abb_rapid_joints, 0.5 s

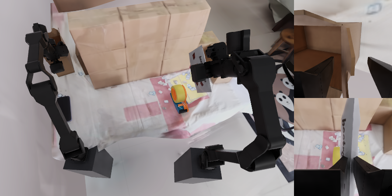R joints 13 76 100 -74 -5 -6, 298 -227 350, 61 22 -76, 35 -94 1, 4. L joints 24 128 121 -61 -1 87, 475 526 138, 33 17 -93, -83 -42 -37, 48. Camera -140 -7 845, 50 1 -87, 6 -100 2
T_ROB_R: MoveAbsJ [12.6,75.9,100.0,-73.9,-4.8,-6.2], vmax, fine, tool0;
T_ROB_R: g_MoveTo 4.0;
T_ROB_L: MoveAbsJ [23.7,127.7,120.7,-61.2,-1.3,87.2], vmax, fine, tool0;
T_ROB_L: g_MoveTo 48.0;

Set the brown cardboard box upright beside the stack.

T_ROB_R: g_MoveTo 0.0;
T_ROB_L: MoveAbsJ [23.9,133.1,127.7,-65.1,-0.6,87.2], vmax, fine, tool0;
T_ROB_L: g_MoveTo 26.8;
